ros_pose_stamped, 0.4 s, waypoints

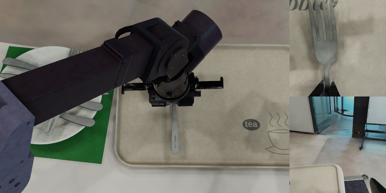R 247 -319 228, 99 -8 -8, -9 -100 -4, 88. L 391 -74 37, 19 -13 -97, -3 -99 12, 7. Camera 73 -23 678, 45 0 -89, 1 -100 0
right_pose: {position: {x: 0.2470, y: -0.3192, z: 0.2281}, orientation: {x: 0.732, y: -0.045, z: 0.679, w: 0.016}}
right_gripper: {position: 0.0882}
left_pose: {position: {x: 0.3911, y: -0.0743, z: 0.0373}, orientation: {x: 0.993, y: -0.009, z: 0.097, w: 0.064}}
left_gripper: {position: 0.0071}

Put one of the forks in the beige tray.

right_pose: {position: {x: 0.2470, y: -0.3192, z: 0.2283}, orientation: {x: 0.732, y: -0.045, z: 0.679, w: 0.016}}
left_pose: {position: {x: 0.3924, y: -0.0761, z: 0.0371}, orientation: {x: 0.993, y: -0.008, z: 0.099, w: 0.069}}
left_gripper: {position: 0.0000}
